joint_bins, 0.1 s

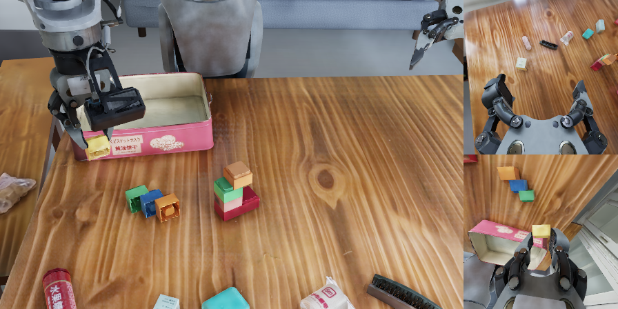R joints -29 -52 25 -92 -31 23 87, 432 -172 109, 9 3 -100, 44 -90 1, 32. L joints 83 -84 -116 -117 62 -35 -69, 457 343 215, 78 -22 -59, -29 -96 -2, 121. Camera 992 -11 524, -78 6 -63, 6 100 1

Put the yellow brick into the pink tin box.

121 136 129 109 123 140 123 38 128 128 128 128 128 128 128 255
